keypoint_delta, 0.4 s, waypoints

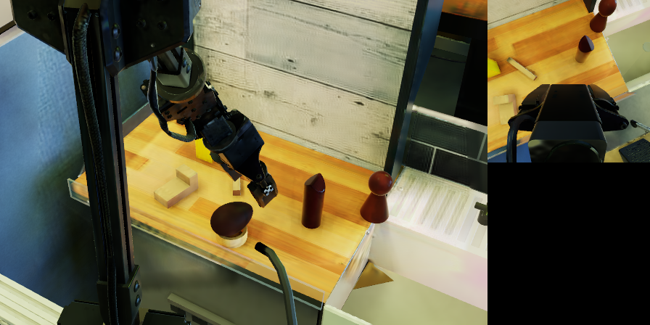R 9 510 556, 37 90 24, 61 -3 -79, 50. Camera 604, 0 65 76, 100 0 0

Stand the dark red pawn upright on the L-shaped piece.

R685477533424512484470516523
